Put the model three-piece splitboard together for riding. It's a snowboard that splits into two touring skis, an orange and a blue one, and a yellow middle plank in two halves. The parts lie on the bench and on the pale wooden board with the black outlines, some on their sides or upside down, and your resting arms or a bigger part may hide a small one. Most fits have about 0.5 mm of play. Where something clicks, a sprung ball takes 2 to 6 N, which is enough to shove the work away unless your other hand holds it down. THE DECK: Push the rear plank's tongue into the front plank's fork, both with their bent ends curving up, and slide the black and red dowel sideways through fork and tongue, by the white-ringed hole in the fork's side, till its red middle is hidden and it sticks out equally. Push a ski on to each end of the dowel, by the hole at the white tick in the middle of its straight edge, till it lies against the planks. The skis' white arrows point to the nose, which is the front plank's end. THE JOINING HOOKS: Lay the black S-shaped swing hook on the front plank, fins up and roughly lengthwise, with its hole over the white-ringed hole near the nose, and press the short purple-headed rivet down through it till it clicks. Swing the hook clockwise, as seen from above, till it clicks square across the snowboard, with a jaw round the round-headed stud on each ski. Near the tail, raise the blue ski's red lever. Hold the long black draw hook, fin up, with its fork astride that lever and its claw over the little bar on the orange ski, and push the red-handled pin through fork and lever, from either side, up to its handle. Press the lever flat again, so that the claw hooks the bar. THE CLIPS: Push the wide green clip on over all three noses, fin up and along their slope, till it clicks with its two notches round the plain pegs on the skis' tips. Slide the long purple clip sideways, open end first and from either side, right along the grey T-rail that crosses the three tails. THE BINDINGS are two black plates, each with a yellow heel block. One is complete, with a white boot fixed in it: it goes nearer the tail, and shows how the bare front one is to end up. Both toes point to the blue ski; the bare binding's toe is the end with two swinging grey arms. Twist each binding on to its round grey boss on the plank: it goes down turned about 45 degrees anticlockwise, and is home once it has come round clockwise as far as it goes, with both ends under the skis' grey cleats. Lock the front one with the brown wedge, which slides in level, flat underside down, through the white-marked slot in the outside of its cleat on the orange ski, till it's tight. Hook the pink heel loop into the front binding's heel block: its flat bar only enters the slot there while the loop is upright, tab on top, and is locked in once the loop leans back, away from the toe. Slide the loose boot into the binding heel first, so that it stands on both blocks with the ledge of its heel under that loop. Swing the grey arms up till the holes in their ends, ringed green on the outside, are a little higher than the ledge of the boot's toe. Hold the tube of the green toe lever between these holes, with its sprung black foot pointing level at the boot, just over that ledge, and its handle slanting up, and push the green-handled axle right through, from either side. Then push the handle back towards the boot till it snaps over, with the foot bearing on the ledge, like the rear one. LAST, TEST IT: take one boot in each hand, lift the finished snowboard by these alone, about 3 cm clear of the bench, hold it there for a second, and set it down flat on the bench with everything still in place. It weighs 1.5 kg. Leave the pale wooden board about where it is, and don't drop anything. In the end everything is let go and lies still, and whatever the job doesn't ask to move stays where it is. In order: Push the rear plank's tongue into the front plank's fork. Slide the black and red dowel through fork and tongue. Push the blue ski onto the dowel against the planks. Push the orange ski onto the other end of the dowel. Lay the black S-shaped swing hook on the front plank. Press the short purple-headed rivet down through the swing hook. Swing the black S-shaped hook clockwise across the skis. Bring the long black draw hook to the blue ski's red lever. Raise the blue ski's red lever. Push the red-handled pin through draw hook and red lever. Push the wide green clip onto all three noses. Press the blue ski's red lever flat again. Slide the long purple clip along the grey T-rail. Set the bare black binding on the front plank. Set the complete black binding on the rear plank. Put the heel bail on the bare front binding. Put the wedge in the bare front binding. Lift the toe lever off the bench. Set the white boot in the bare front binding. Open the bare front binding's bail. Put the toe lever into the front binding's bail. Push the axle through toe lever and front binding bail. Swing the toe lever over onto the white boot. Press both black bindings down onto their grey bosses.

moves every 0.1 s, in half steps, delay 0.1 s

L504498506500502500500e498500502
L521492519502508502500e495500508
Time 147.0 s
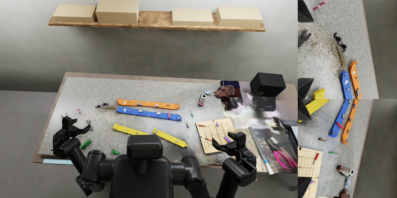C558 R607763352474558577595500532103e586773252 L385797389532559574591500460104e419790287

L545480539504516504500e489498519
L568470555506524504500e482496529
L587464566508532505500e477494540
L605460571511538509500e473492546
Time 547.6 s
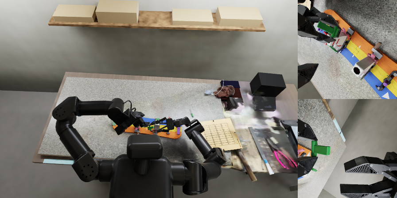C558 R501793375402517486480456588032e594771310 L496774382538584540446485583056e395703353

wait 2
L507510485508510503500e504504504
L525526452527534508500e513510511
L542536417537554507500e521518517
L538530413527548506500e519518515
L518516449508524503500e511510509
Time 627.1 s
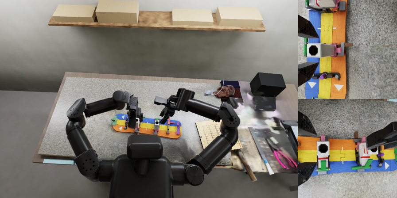C558 R521792390465593493513512598056e600706341 L477801392500600506401500510051e402723358

R488530495 L498532498
R494520496 L500520498
R494518496 L500520498
R492520499498498500500 L500522500
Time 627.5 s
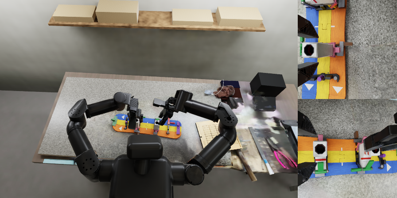C558 R519797389465593493513512598056e598708343 L477805393500600507401500510051e402725358

R494520496 L500522498
R496520496 L500514498
R494520496 L500508498
R494520496 L500506498
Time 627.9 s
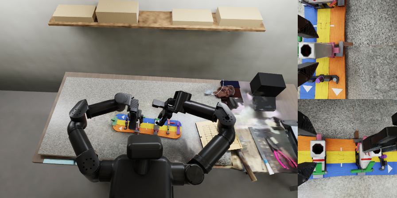C558 R518800389465593492512513598056e598709343 L477808393500600506401500510051e403726358

R496514498 L500506498
R496512498 L500504498500500500460
R496514500 L500504498500500500460
R496514498 L500502498500500500460
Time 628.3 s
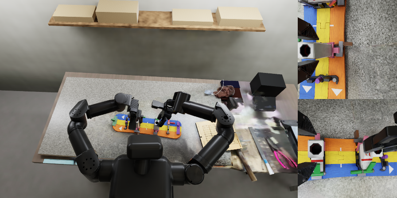C558 R517802389465593492512513598056e597711344 L477808393500600506401499510038e403726358

R496514498 L500502498498500500468
R496512498 L500502498498500500467
R496510498 L500502498500500500467
R498508498
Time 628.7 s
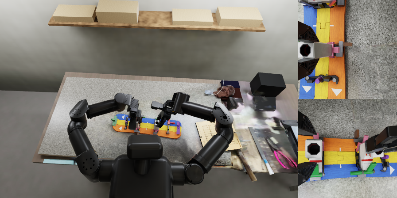C558 R516804388465593492512513598056e596712345 L477808393500600506401500511033e403726358

R498508498
R498508498
R498508498
R498508498
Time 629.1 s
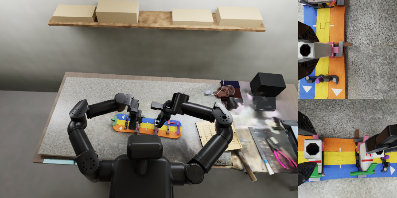C558 R516806388465593492512513598056e596712345 L477808393500600506401499511033e403726358

R498508500
R498508500
R498508498
R498508498
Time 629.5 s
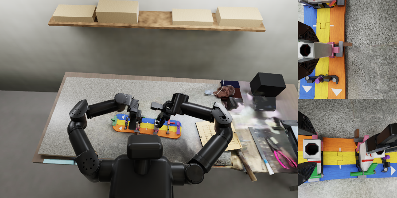C558 R516807388465593492512513598056e596713345 L477808393500600506401499511033e403726358

R496506498
R496506498
R498506498
R498508498
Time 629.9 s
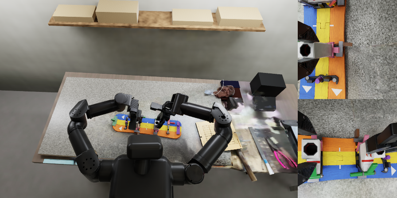C558 R515807388465593492512513598056e595713346 L477808393500600506401499511033e403726358

R498508500
R498506500498500500460
R500502500498500500460
R500502498498500500460
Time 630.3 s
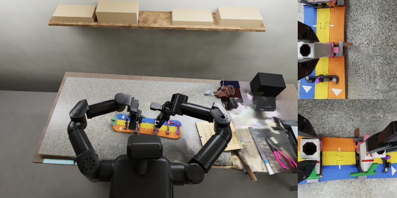C558 R515808388464593492512513598044e595714346 L477808393500600506401499510033e403726358

R500502498500500500461
R500502498500500500461
R500502498500500500461
hold
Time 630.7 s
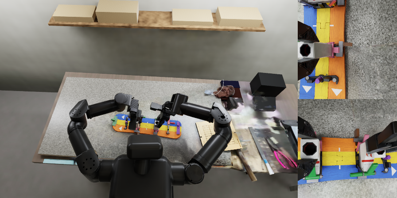C558 R515808388464593492512513598040e595714346 L477808393500600506401499510033e403726358

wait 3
R500494498 L500494500
R500488498 L498488500500502500490
R500482500498502500490 L498480500
R498476502 L498474502500504500490
R497470508502504502490 L499470508
R497468510 L499468512
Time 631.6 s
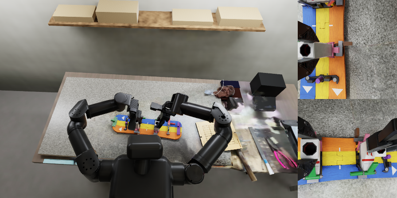C558 R515806387465593490513515598040e595713346 L477807391500600504401500513033e403726358

R499468510 L499468512504502500490
R497470510 L497468512
R497470510502502500490 L497468510502502500490
R497470510 L499468510502504500490
